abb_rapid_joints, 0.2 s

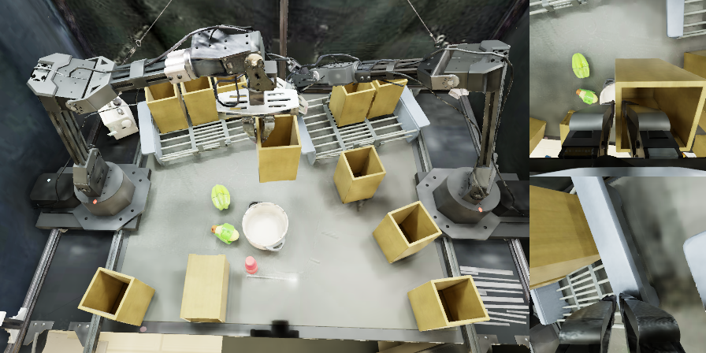R joints -31 25 4 24 25 51, 252 54 95, 14 62 -77, -13 -76 -64, 2. L joints 2 14 -25 2 103 -92, 24 52 276, 0 1 -100, 12 -99 -1, 6. Camera -380 9 831, 49 4 -87, 4 -100 -3
T_ROB_R: MoveAbsJ [-30.6,24.8,3.8,24.5,25.2,51.4], vmax, fine, tool0;
T_ROB_R: g_MoveTo 1.8;
T_ROB_L: MoveAbsJ [1.6,13.6,-24.8,2.1,102.7,-92.2], vmax, fine, tool0;
T_ROB_L: g_MoveTo 6.0;

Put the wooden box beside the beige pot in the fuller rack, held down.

T_ROB_R: MoveAbsJ [-30.7,25.8,5.2,24.0,25.9,51.8], vmax, fine, tool0;
T_ROB_R: g_MoveTo 2.5;
T_ROB_L: MoveAbsJ [7.3,1.1,-13.1,2.3,102.9,-88.4], vmax, fine, tool0;
T_ROB_L: g_MoveTo 0.0;
